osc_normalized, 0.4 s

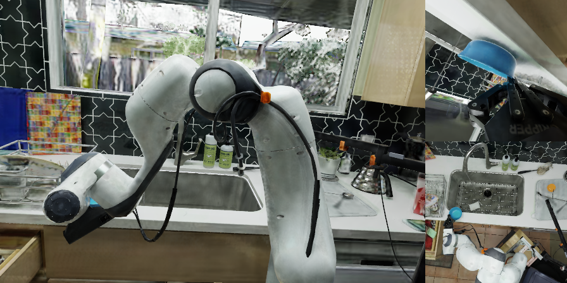R 677 133 44, 79 -46 -40, 28 86 -42, 4. Camera -127 486 473, 60 -77 -24, -77 -63 10

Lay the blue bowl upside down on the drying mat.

[0.054, -0.268, 0.287, -0.009, -0.004, -0.069, 1.00]
